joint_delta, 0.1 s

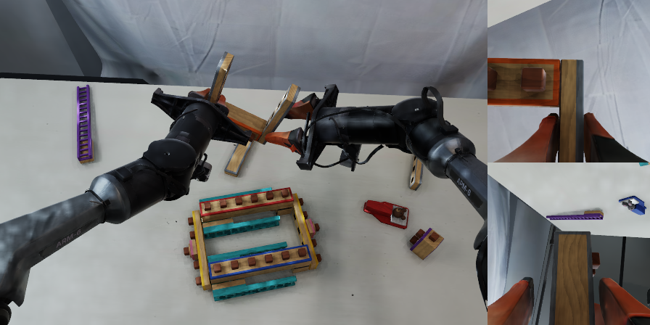R joints 10 106 -76 73 53 73, 420 -58 233, 34 81 -48, -94 33 -11, 44. L joints -31 100 -69 87 26 97, 449 66 263, 91 -14 -38, 26 92 29, 15. Camera -7 -9 758, 55 3 -83, 5 -100 0

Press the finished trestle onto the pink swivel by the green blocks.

R467465549439559475501 L500501496490502501485
